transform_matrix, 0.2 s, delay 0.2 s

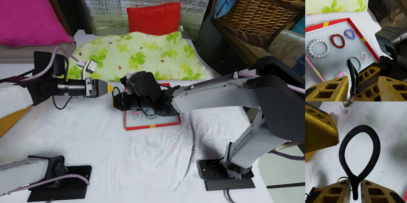R 246 118 146, 35 81 -46, 52 -58 -62, 9. L 270 142 197, 35 -83 -43, -54 -55 63, 32. Camera -75 -1 556, 61 -6 -79, -5 -100 3
right matrix: 0.777 0.521 0.354 0.246 0.020 -0.581 0.813 0.118 0.630 -0.625 -0.462 0.146; gripper: 0.009
left matrix: 0.765 -0.541 0.350 0.270 -0.010 -0.553 -0.833 0.142 0.644 0.634 -0.428 0.197; gripper: 0.032

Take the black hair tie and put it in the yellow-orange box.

right matrix: 0.776 0.522 0.353 0.246 0.020 -0.581 0.814 0.118 0.630 -0.625 -0.462 0.146; gripper: 0.000
left matrix: 0.782 -0.513 0.354 0.279 -0.006 -0.575 -0.818 0.133 0.624 0.637 -0.452 0.182; gripper: 0.033
